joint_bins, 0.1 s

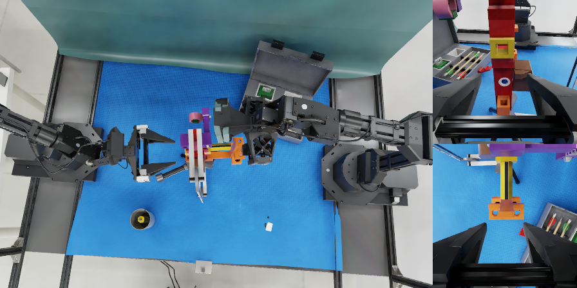R joints -3 -6 -5 3 80 -12, 10 -79 321, -3 30 -95, 99 15 1, 42. L joints -16 -20 65 -34 -46 23, -17 107 230, 14 -99 -9, -99 -14 0, 52. Camera -195 -21 1047, 25 1 -97, 8 -100 1

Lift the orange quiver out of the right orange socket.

128 128 128 128 128 128 162 128 129 127 129 128 128 201
